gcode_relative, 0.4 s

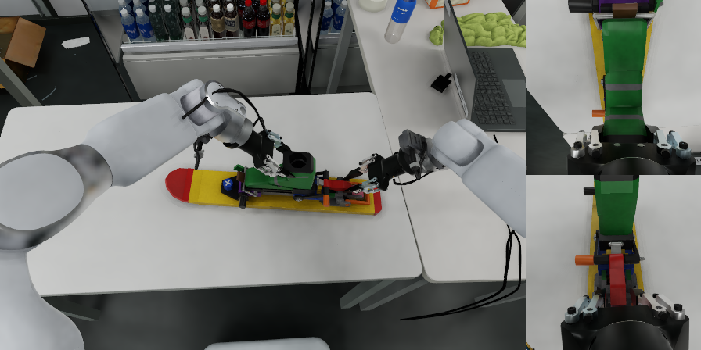R 568 -191 72, 6 61 -79, 100 -9 1, 34. L 581 -46 157, -6 -71 -71, 100 -9 1, 54. Camera 168 37 896, 47 -1 -88, -3 -100 0

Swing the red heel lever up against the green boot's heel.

T1 G91 G1 X-0.2 Y-0.1 Z-1.2 A0.0 B0.0 C0.0 S34.1
T2 G91 G1 X0.0 Y0.0 Z0.0 A0.0 B0.0 C0.0 S39.0
